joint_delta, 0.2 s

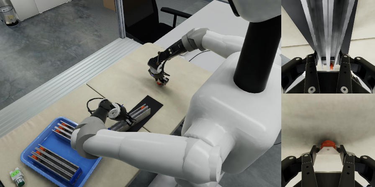R joints -72 -21 120 -53 35 -35 53, 448 -308 19, 4 -38 -92, 100 -5 6, 50. L joints -68 20 -106 -67 143 38 18, 388 27 47, -9 -53 -85, 98 -18 0, 43. Camera -22 428 881, 43 -50 -75, -76 -65 0

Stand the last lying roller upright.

R496448477423487598509489 L500500500500500500500457
